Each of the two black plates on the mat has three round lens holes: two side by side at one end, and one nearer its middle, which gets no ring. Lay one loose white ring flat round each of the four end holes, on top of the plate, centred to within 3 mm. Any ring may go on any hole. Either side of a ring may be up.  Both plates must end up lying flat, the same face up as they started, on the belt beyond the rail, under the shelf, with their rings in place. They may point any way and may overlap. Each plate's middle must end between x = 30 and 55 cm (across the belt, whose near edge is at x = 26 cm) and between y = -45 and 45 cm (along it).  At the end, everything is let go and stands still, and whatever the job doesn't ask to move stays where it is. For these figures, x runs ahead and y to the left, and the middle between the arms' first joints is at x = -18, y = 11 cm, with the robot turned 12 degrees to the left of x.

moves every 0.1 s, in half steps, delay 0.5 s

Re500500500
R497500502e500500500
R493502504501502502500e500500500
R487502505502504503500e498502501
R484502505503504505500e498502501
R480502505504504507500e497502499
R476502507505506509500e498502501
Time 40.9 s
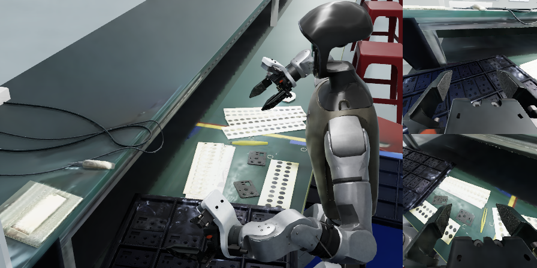C529 R538647570422558476472502596083e605640563 L490651438417530546548498588082e569651429

R473502509503508510500e497502499
R471502510502510511500e496502500
R468502512502512511500e496502500
R466500513501512513500e494502501
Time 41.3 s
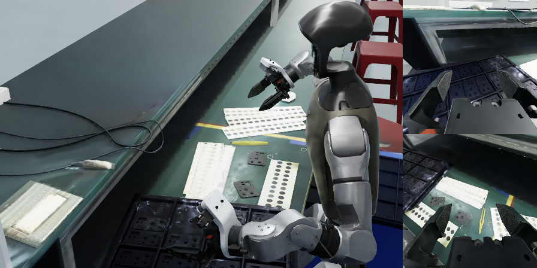C529 R536648571421558480475499597083e605641564 L490651438417530546548498588082e569651429

R466500513501514513500e494502501
R464498514499518514500e494502501
R467500515498520513500e494504501
R466498518497522514500e494502501
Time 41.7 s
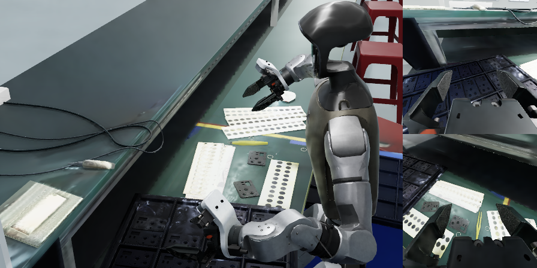C529 R532649574417554487482496598083e604641564 L490651438417530546548498588082e569651429

R469500518495524512500e494502501
R472502519493528511500e494502501
R474502523493530511500e494504501
R479506524490532511500e494502501
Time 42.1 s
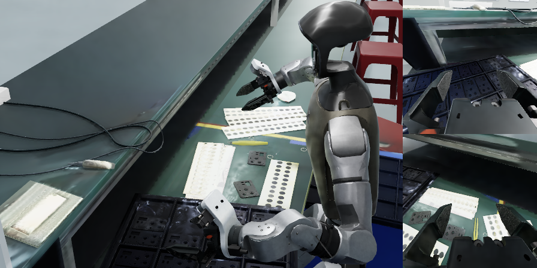C529 R526650577412548496493495600083e603641564 L490651438417530546548498588082e569651429

R485510525488534507500e494502501
R490514527489536504500e492502502
R495518526487536501500e492502502
R499522526486538499500e492502502
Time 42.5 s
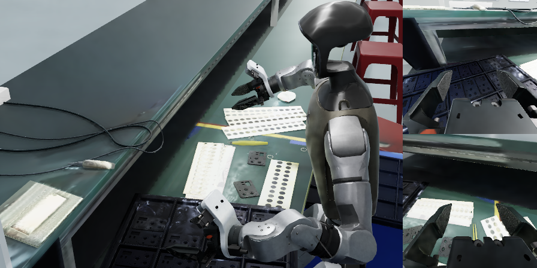C529 R521651581410542511511499599083e602642564 L490651438417530546548498588082e569651429

R506528526484538496500e492502502
R513532522483538491500e492502502
R519534521484538489500e492502502
R524538516485536486500e494502501
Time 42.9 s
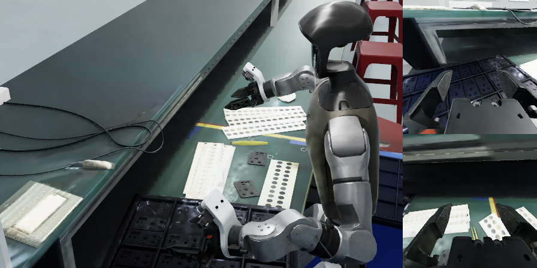C529 R520654586414542528533506594083e602643564 L490651438417530546548498588082e569651429

R529540513485536486500e494502501
R531540509485534483500e494502501
R534538506485534483500e494502501
R534538503486530480500e494502501
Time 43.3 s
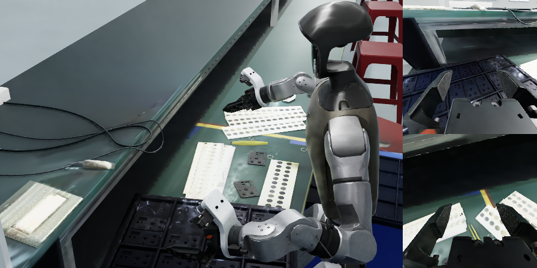C529 R523661591425550543555512582083e601643564 L490651438417530546548498588082e569651429

R535534500486528480500e495502503
R536532497488524479500e495502503
R534528494489522481500e497500502
R529522494493518484500e497500502
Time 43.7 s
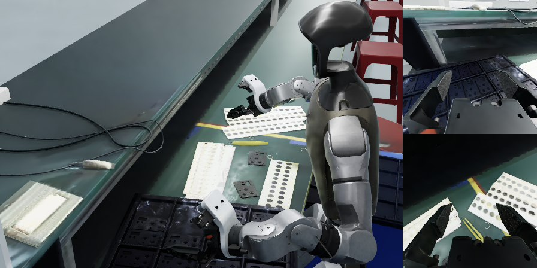C529 R529669594442562553573512567083e600644564 L490651438417530546548498588082e569651429

R525516495494516485500e497500502
R520512495496512489500e497500502
R513508495496508493500e498500501
R507502496498504497500e498500501
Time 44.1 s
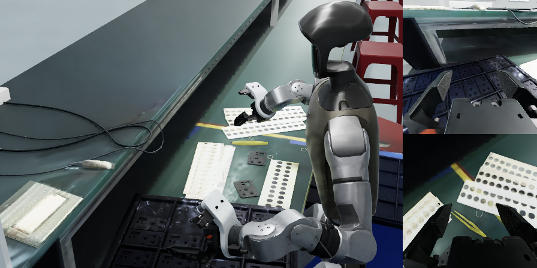C529 R536676594460573555585506553083e599644564 L490651438417530546548498588082e569651429

Re498500501
hold
R497496499
R496496500
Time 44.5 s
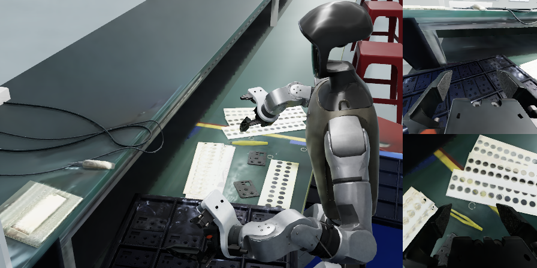C529 R540679593471578555589501545083e599644564 L490651438417530546548498588082e569651429

R496496500
R497496499
R497496499
R497496499
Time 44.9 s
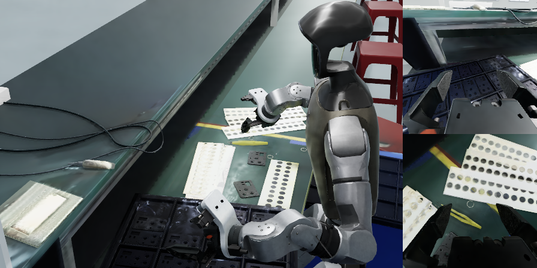C529 R541680592473579555590500545083e599644564 L490651438417530546548498588082e569651429

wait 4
R498506501500500500460
R496514500500500500460
R496524500500500500460
R498530501500500500476
R500530500499502498488
R500532500
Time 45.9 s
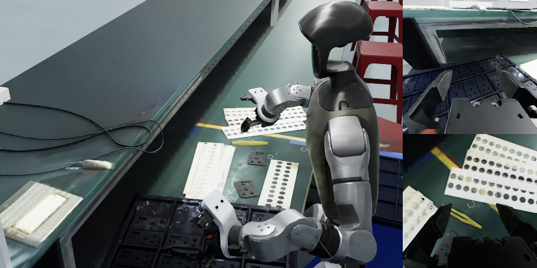C529 R541679592472579555589500545069e599645564 L490651438417530546548498588082e569651429

R500528500
R501524502
R500518500
R502514499e499512487
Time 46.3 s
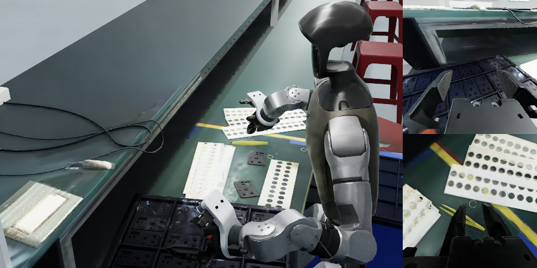C529 R540683592472579554589501545027e598646563 L490651438417530546548498588082e569651429

R502508499e500510488
R503506501
R502506499
R502504499
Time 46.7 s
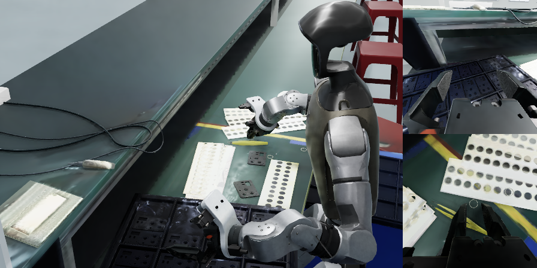C529 R540687592473580554590501544026e597647562 L490651438417530546548498588082e569651429

R502504499
R503504498
R503504498
R503504498
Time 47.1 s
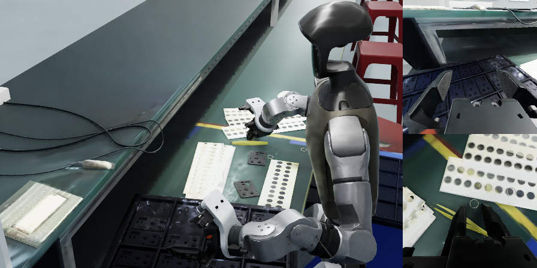C529 R539687592472579554590501544026e597649561 L490651438417530546548498588082e569651429

R503504498500500500488
R502504499500500500488
R503504498499500498493
R503504498
R503504498
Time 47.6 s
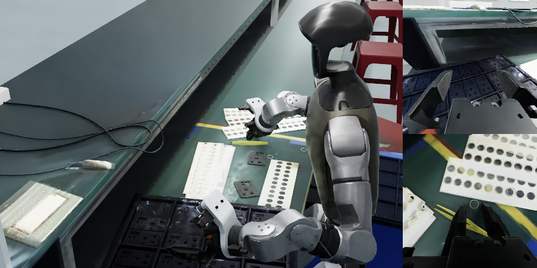C529 R539687592472579555590501544026e597649561 L490651438417530546548498588082e569651429

R503504498
R504490500501494497500
R503476498501490497500
R498452485501482502500
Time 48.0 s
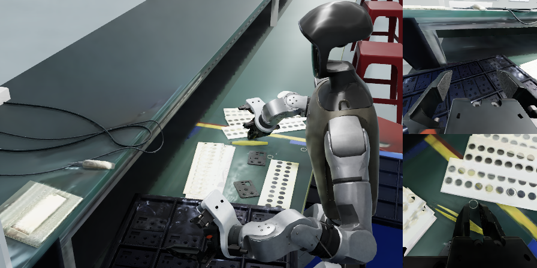C529 R539687592471579555590502544016e597649561 L490651438417530546548498588082e569651429

R490438471500476504500
R484448435500464504500
R483466405500456504500
R483482385499452505500
R484490379500450504500
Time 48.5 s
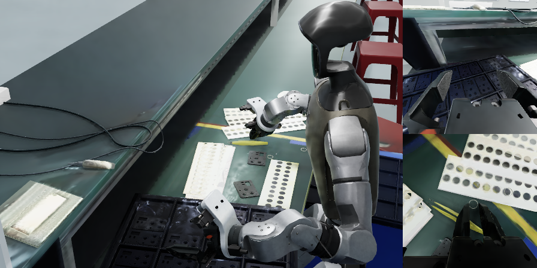C529 R541685592472580553587498549016e599647562 L490651438417530546548498588082e569651429

R487496392502454503500
R489504399502458503500
R492514432501468502500
R493522457501476502500
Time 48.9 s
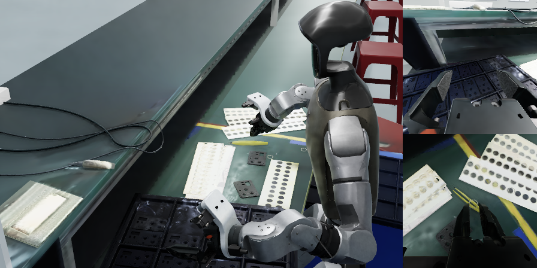C529 R539679577458580544573501568016e602645562 L490651438417530546548498588082e569651429

R495518480501486502500
R498514489498492501500
R497504495
hold
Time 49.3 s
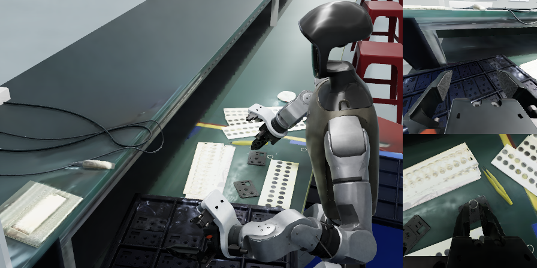C529 R537680561449579533555501584016e603646559 L490651438417530546548498588082e569651429

R496498498
R496496498
R496496498
R496496498
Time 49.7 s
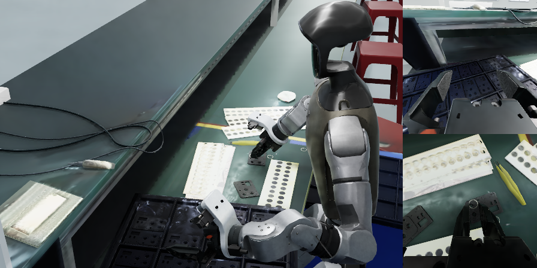C529 R537683558447579530549501587016e604647558 L490651438417530546548498588082e569651429

R498496497
R499498498
hold
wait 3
R502508499
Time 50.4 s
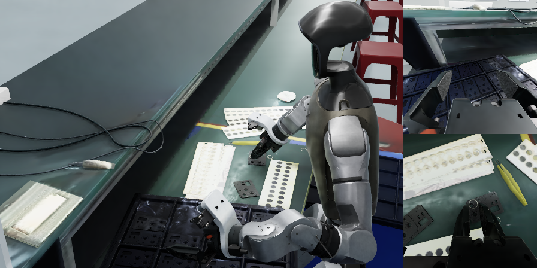C529 R537683558446579529549501587016e604647558 L490651438417530546548498588082e569651429

R504516495
R504520495
R503520498
R502514499
R502512499
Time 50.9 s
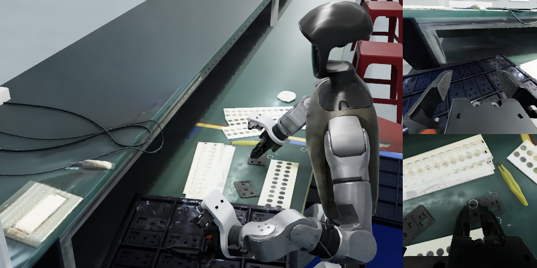C529 R537683558445579529549501587016e604647558 L490651438417530546548498588082e569651429

R502508499
R502506499
hold
hold
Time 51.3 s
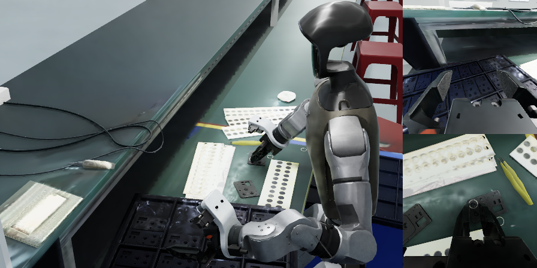C529 R537686558445579529549501587016e604647557 L490651438417530546548498588082e569651429

hold
hold
hold
hold
